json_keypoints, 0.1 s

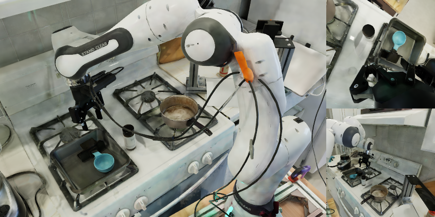R 484 334 129, -31 0 -95, -51 84 17, 77. Camera -271 481 884, 63 -37 -68, -51 -86 0
{"arm": {"points": [521.5, 335.0, 243.0, 508.7, 293.5, 121.1, 458.9, 375.4, 137.1]}}

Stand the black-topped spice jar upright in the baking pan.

{"arm": {"points": [452.2, 257.8, 248.9, 477.4, 228.7, 125.4, 401.8, 288.1, 133.7]}}
